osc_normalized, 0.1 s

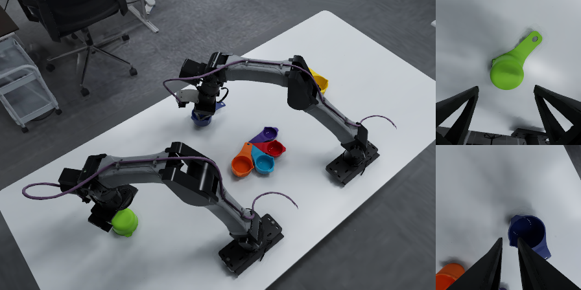R 435 83 83, 16 16 -97, 76 -65 2, 23. L 290 491 85, 0 -1 -100, 40 -91 1, 89. Camera -193 520 1059, 42 -35 -84, -62 -78 1

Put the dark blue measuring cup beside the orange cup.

[0.001, 0.003, -0.060, 0.002, -0.003, -0.011, 0.47, 0.000, 0.000, 0.000, 0.000, 0.000, 0.000, -1.00]
